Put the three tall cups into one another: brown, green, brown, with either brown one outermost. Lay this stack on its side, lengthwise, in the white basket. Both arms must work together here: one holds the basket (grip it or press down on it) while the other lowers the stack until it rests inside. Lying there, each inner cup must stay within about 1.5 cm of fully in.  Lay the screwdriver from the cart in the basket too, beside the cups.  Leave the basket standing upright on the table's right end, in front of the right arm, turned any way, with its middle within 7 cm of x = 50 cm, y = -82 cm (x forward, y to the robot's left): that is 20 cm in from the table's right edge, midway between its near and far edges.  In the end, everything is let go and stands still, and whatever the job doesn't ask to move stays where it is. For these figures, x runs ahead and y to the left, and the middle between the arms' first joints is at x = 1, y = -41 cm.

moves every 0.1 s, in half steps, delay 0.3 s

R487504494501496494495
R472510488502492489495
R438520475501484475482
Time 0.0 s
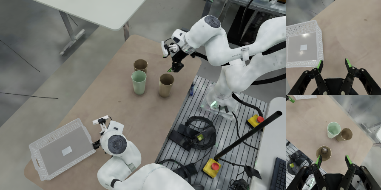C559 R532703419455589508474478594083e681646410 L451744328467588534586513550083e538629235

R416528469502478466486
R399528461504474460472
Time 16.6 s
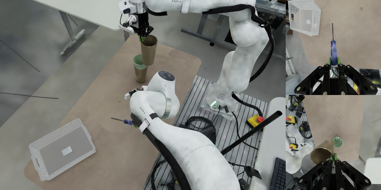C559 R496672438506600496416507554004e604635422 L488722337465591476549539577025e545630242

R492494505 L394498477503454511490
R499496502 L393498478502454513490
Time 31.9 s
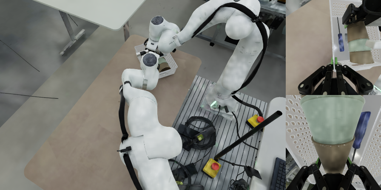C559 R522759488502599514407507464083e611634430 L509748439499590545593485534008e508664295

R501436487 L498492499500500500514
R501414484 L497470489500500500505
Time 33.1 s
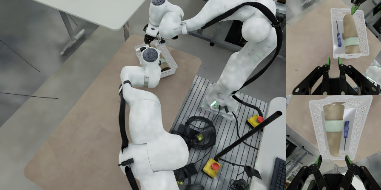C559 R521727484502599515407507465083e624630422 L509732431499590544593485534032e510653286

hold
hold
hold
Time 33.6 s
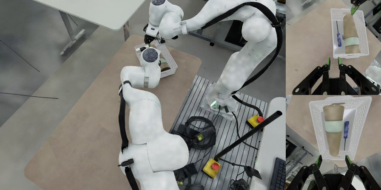C559 R521727483502599514407507464083e624630422 L510731431499590544593484534032e510652285

hold
hold
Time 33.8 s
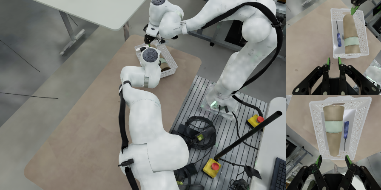C559 R521727483502599514407507464083e624630422 L510731431499590544593484534032e510652285

hold
hold
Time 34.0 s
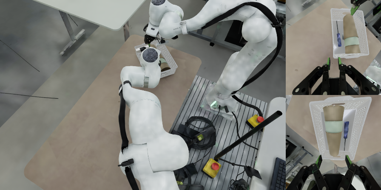C559 R521727483502599514407507464083e624630422 L510731431499590544593484534032e510652285

hold
hold
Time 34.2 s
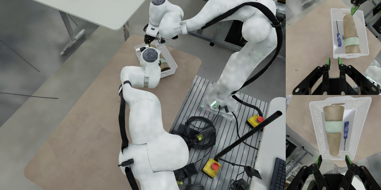C559 R521727483502599514407507464083e624630422 L510731431499590544593484534032e510652285

hold
hold
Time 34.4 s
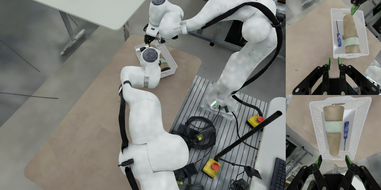C559 R521727483502599514407507464083e624630422 L510731431499590544593484534032e510652285

hold
hold
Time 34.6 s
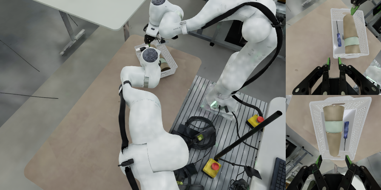C559 R521727483502599514407507464083e624630422 L510731431499590544593484534032e510652285

done
